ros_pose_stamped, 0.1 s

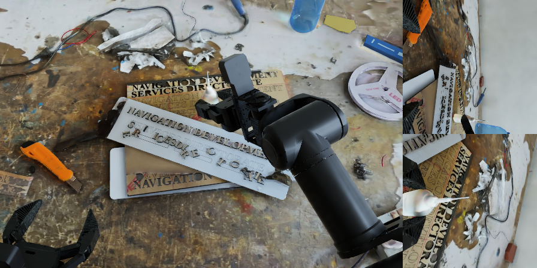R 666 -21 52, 65 43 -63, 55 -83 -1, 41. L 376 233 110, 96 -12 -27, -13 -99 -1, 95. Camera 112 -33 824, 51 3 -86, 6 -100 0
right_pose: {position: {x: 0.6656, y: -0.0206, z: 0.0518}, orientation: {x: -0.864, y: -0.258, z: -0.413, w: 0.127}}
right_gripper: {position: 0.0408}
left_pose: {position: {x: 0.3765, y: 0.2331, z: 0.1104}, orientation: {x: 0.795, y: -0.053, z: 0.603, w: 0.036}}
left_gripper: {position: 0.0946}

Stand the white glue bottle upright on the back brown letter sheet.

right_pose: {position: {x: 0.6647, y: -0.0204, z: 0.0480}, orientation: {x: -0.864, y: -0.258, z: -0.412, w: 0.126}}
right_gripper: {position: 0.0263}
